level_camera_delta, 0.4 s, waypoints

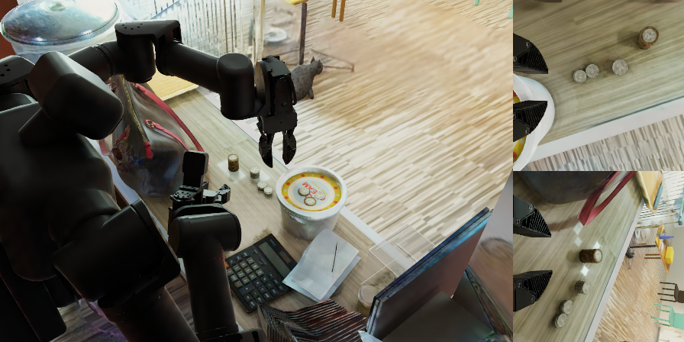R -111 867 876, 19 50 84, 97 0 -22, 39. L 46 798 908, 4 100 0, 96 -4 28, 31. Camera 936, 0 68 74, 100 1 0

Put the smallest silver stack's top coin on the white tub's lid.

R500500500500500500501 L480567517499463504501
